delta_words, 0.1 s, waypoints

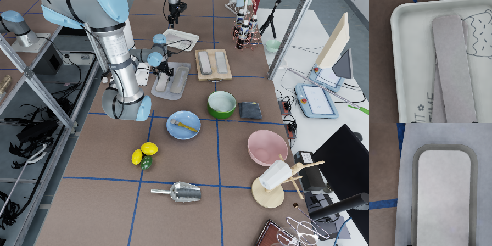R -145 1000 1062, 0 100 0, 98 0 -19, 75. L -81 891 1564, 0 100 0, -47 0 -88, 68. Camera 1007, 0 83 56, 100 0 0

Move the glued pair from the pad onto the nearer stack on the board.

R up 26 tipaway 0 close 2 L right 0 tipaway 0 close 1
